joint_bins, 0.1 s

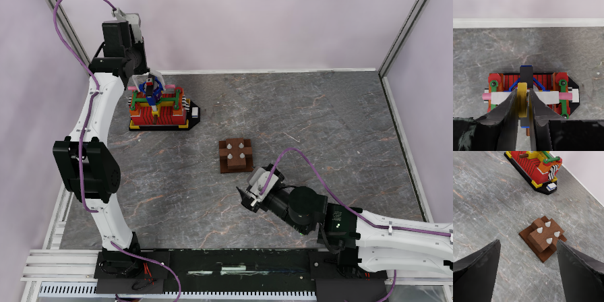R joints 74 51 32 10 26 -15, 164 -21 241, 67 73 -13, 73 -60 33, 60. L joints -2 110 109 -31 -2 -2, 541 288 269, 85 0 -53, 0 -100 1, 9. Camera -172 6 956, 50 3 -86, 1 -100 -3

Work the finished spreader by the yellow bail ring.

128 128 128 128 128 128 183 127 127 124 135 127 128 0
